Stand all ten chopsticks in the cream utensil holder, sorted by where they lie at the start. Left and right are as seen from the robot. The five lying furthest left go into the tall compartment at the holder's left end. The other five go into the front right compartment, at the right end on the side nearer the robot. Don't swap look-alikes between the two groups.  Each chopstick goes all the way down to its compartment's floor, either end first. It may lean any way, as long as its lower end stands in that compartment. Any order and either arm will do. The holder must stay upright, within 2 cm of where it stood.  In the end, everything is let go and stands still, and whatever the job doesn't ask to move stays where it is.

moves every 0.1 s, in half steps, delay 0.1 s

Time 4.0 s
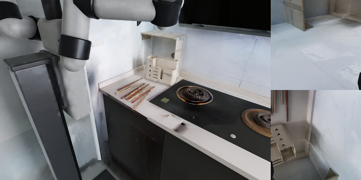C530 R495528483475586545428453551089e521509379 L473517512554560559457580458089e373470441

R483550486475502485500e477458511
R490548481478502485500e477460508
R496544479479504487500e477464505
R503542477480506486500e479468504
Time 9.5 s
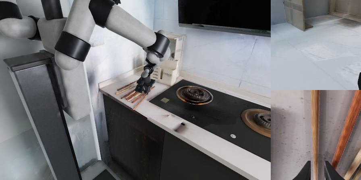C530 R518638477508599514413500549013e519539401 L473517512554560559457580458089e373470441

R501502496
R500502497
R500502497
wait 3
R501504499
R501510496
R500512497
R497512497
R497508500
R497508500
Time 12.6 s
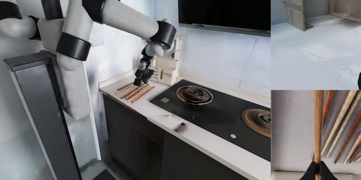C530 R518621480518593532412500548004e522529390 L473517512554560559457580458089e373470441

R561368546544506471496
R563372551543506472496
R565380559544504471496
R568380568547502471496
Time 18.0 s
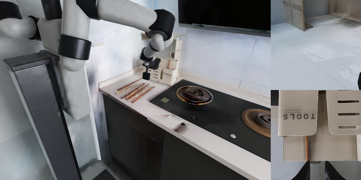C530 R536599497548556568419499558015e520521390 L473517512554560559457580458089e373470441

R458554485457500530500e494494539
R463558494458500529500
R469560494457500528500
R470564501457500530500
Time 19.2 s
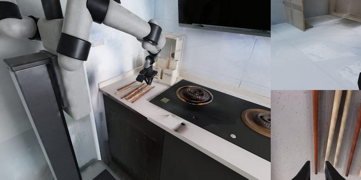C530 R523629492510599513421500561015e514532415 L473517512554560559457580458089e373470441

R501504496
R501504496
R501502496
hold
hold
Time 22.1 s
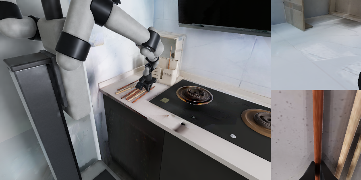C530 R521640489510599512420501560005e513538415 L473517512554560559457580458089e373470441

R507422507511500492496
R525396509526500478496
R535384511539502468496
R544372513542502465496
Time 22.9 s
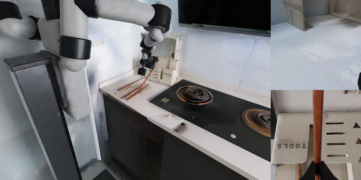C530 R530600498538576552419500559005e519517396 L473517512554560559457580458089e373470441

R567384538544500468496
R571394542544500465496
R569402545544498465496
R573416544544498468496
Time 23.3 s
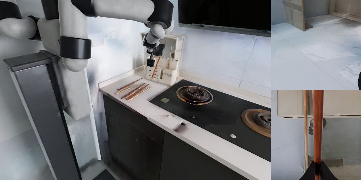C530 R542579506551549571419500558005e518513391 L473517512554560559457580458089e373470441

R571430542544500468496
R554450542540498472496
R542464540537498475496
R531482529529498481496
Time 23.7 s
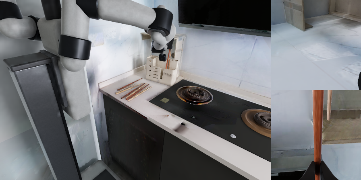C530 R559562515558507581419502558005e519521396 L473517512554560559457580458089e373470441

R519494523520498486496
R503508514511498495496
R494516508
R491532506
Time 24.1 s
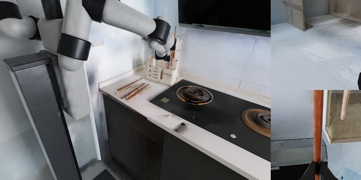C530 R563561518557492582418501558005e519529401 L473517512554560559457580458089e373470441

R493542504
R494558503
R494566503
R496570504
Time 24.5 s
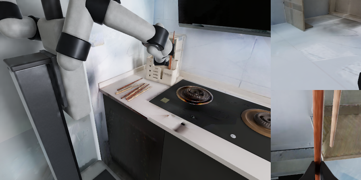C530 R562569519557491582418501557005e518534404 L473517512554560559457580458089e373470441

R498566507
R503554506
R503544503
R504530501
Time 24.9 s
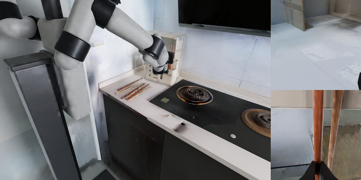C530 R562584519557492582418501557005e516544408 L473517512554560559457580458089e373470441

R507518499
R506504500
R501498501e497494508
R500494503e498492507
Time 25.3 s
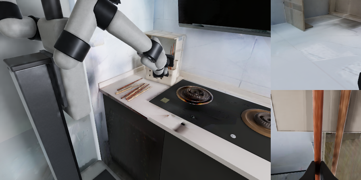C530 R563588519557492582418501557005e514547410 L473517512554560559457580458089e373470441

R499496504
R503488503
R503490503
R501494501
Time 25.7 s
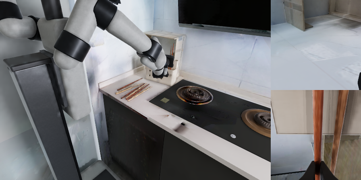C530 R563588519557492582418501557005e514547410 L473517512554560559457580458089e373470441

hold
hold
hold
R500500500500500500514
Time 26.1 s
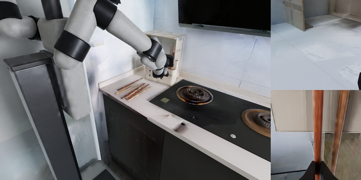C530 R563588519557492582418501557005e514547410 L473517512554560559457580458089e373470441

R500500500500500500507
R500500500500500500505
hold
hold
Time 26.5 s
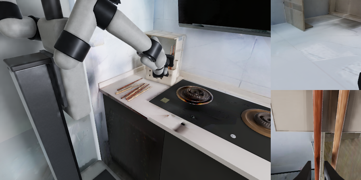C530 R563588519557492582418501557013e514547410 L473517512554560559457580458089e373470441

hold
R489502483493500504500
R477502467489502508500
R470508451473502518500
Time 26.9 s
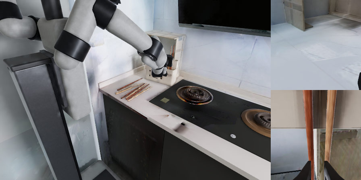C530 R559588518556495583417500556013e515544408 L473517512554560559457580458089e373470441

R474516442460506528500
R464522451457506528500
R457532467457504528500
R445552478456502529500
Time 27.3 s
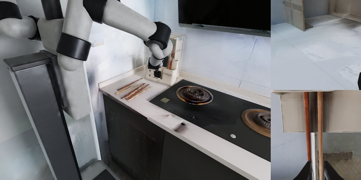C530 R552592509556528578419499559013e519530398 L473517512554560559457580458089e373470441

R439560486457502530500
R439564498457504530500
R435562510458502532500
R436564517458500532500
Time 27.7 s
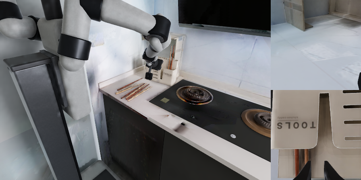C530 R539606506547563562421499561013e518526401 L473517512554560559457580458089e373470441

R450572512457502530500
R460578511457502530500
R456586509457502533500
R466574505466502528500
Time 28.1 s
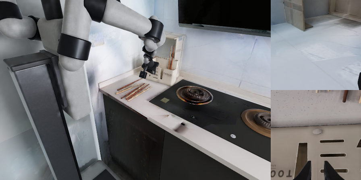C530 R531619509532587539422500563013e514530414 L473517512554560559457580458089e373470441

R474560502471500522500
R482548498484498512500
R482540495
R483528494
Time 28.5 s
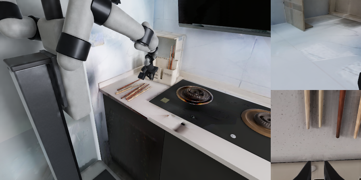C530 R528629509521595524423501564013e507536426 L473517512554560559457580458089e373470441

R497514494
R500504497
R500504497
R503504497
R500504497
hold
R497514497
R493524496
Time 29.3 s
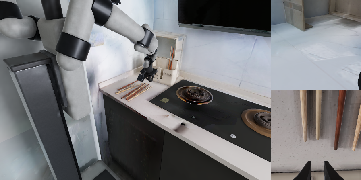C530 R527632508520595523423501563013e507538426 L473517512554560559457580458089e373470441

R490538490
R487542490
R492534491
R496524493
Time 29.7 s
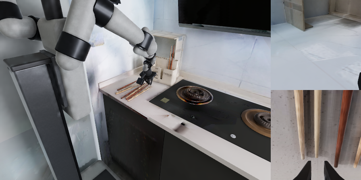C530 R526638507520595524422501563013e506541426 L473517512554560559457580458089e373470441

R499514499
R499510499
R497506500
hold
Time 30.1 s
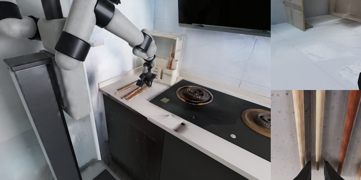C530 R525640506520595523422501563013e506542426 L473517512554560559457580458089e373470441

R500504500500502500487
R500504500500502500487
hold
hold
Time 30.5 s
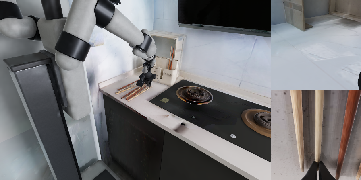C530 R525640507520595524423501563002e505542426 L473517512554560559457580458089e373470441

R500504497
R499504499
hold
R499502499
R499502499
hold
R500490500
R503478503
R506446503504498496499
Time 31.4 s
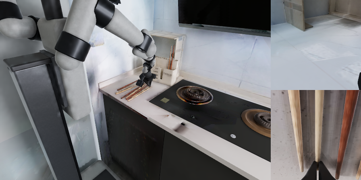C530 R525640507520595524423500564002e506542425 L473517512554560559457580458089e373470441

R511416503509498492499
R530382508527500476499
R541366508542500465499
R544362499540498467499
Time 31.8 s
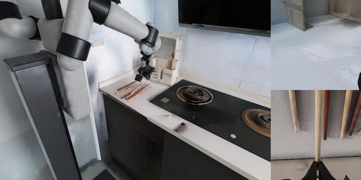C530 R524624509527589537422498562002e512533417 L473517512554560559457580458089e373470441

R557356501539500465499
R565350507542500463499
R562354507543498464499
R565364507543498464499
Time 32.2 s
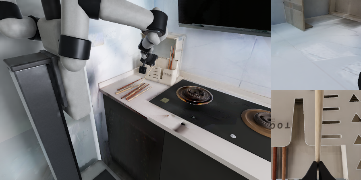C530 R533598510545566560421499561002e517521404 L473517512554560559457580458089e373470441

R569366508543498464499
R571376510546496464499
R569384511546496464499
R569404508543496464499
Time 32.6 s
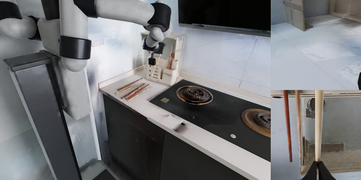C530 R546572513556530577419499559002e518517397 L473517512554560559457580458089e373470441

R572416506543498464499
R561440505540498470499
R548450509537498472499
R522470515529496478499
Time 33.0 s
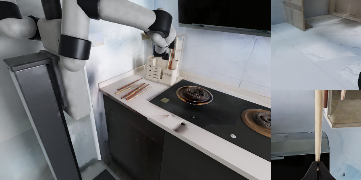C530 R562557513559491580419501559002e519522397 L473517512554560559457580458089e373470441

R514484512520496483499
R501500510511496492499
R493510507
R486526508
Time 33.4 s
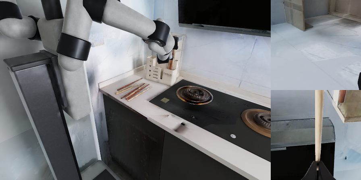C530 R565555514556477579419502558002e519530402 L473517512554560559457580458089e373470441

R490536507
R494552506
R493556504
R496558501
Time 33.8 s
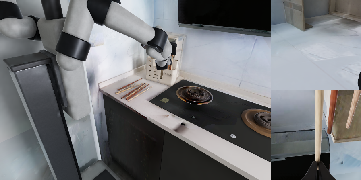C530 R564566515556476579419502558002e517537405 L473517512554560559457580458089e373470441

R496558501e483534528
R500548500e483528528
R499536504
R501520504
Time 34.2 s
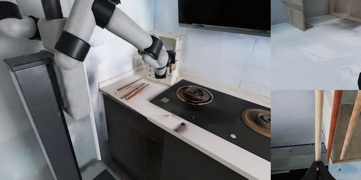C530 R564577514556476580418503558002e515544409 L473517512554560559457580458089e373470441

R508512500
R504498501
R500490503
R497486506
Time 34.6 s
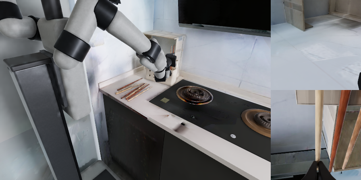C530 R565583514556477580418502558002e513548411 L473517512554560559457580458089e373470441

R500486506
R499486504
R497486506
R499490504
R501494501
R500494503
R500494503
R499496501
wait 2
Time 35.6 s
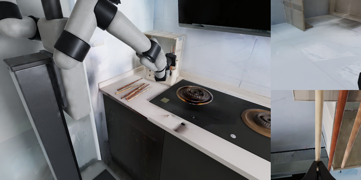C530 R565582514555476580418502557002e513548411 L473517512554560559457580458089e373470441

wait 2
R501500499500500500514
R501502499500500500514
R500500500500500500510
hold
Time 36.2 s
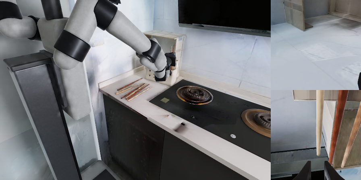C530 R565581514555476580418502557013e513548411 L473517512554560559457580458089e373470441

hold
hold
R488502481494500503500
R475502463491500506500
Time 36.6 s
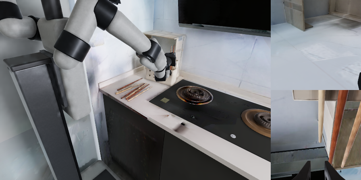C530 R564581514555476580418502557014e514546409 L473517512554560559457580458089e373470441

R468502441477504517500
R473502426464508526500
R466506433458506529500
R463516444460508528500
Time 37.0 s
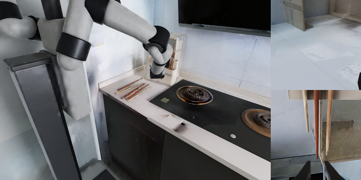C530 R553584504556500583417500556014e519533397 L473517512554560559457580458089e373470441

R451534455460506530500
R444544465458504532500
R444550474458504532500
R445550481460504530500
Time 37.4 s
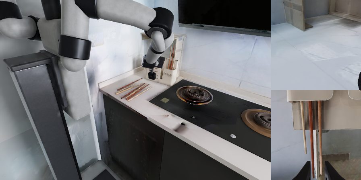C530 R542592496555537575420498560014e519520390 L473517512554560559457580458089e373470441

R445556489460504530500
R443556496458504532500
R441558505458502532500
R442560509460502530500
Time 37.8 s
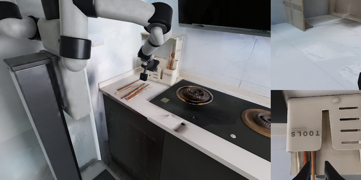C530 R531604493545568557422498563014e518517393 L473517512554560559457580458089e373470441

R456566506458502532500
R455572505458502535500
R460578502457502533500
R463578502457502533500
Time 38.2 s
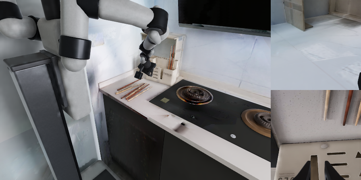C530 R524616494528590533424500565014e517521404 L473517512554560559457580458089e373470441

R472564502466502528500
R476552501474500522500
R480544497486500514500
R485540495496500504500
